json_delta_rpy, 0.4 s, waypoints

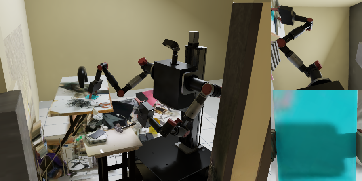R 467 -590 124, 19 -29 -94, -83 -55 0, 67. L 451 106 297, 1 -97 26, 0 26 97, 70. Base. Head -12 53. Camera 1206 1292 904, -50 -79 -34, -84 54 0

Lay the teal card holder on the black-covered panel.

{"right": {"position": {"x": 3.1, "y": 10.1, "z": 27.2}, "rotation": {"roll": 0.4, "pitch": 0.3, "yaw": 1.0}, "grip": 0.79}, "left": {"position": {"x": 0.0, "y": 0.0, "z": -0.1}}, "head": {"pan": 0.1, "tilt": 0.0}}
